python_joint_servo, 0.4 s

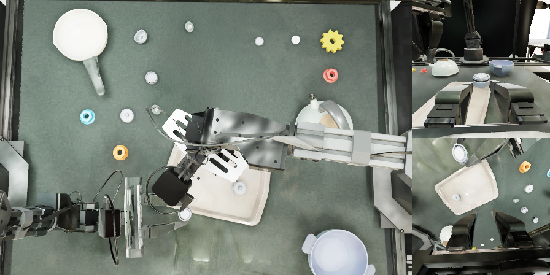R joints -9 24 -13 4 76 -62, 62 -1 128, -7 6 -100, 61 79 0, 32. L joints -16 28 57 -15 -88 2, -55 40 96, 1 -100 8, -100 -1 0, 24. Camera 7 17 856, 11 -3 -99, 0 -100 3
right.servo_j([-0.150, 0.412, -0.226, 0.067, 1.330, -1.081])
right.gripper.move(0.032)
left.servo_j([-0.286, 0.487, 0.998, -0.269, -1.543, 0.037])
left.gripper.move(0.024)

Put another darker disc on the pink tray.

right.servo_j([-0.243, 0.579, -0.409, 0.090, 1.318, -0.951])
right.gripper.move(0.034)
left.gripper.move(0.015)
